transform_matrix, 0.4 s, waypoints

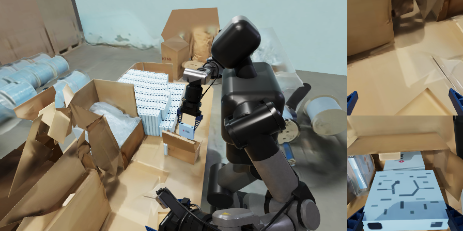R 235 -114 210, 8 28 -96, -96 30 0, 84. L 244 403 239, 75 -34 -57, -41 -91 1, 101. Camera 122 712 909, 18 -78 -60, -97 -22 0
right matrix: -0.284 -0.955 0.083 0.235 -0.914 0.296 0.278 -0.114 -0.290 0.003 -0.957 0.210; gripper: 0.084
left matrix: 0.523 -0.406 0.749 0.244 -0.226 -0.914 -0.338 0.403 0.822 0.007 -0.570 0.239; gripper: 0.101

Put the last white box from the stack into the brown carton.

right matrix: -0.227 -0.972 0.061 0.240 -0.927 0.235 0.292 -0.112 -0.299 0.010 -0.954 0.132; gripper: 0.043
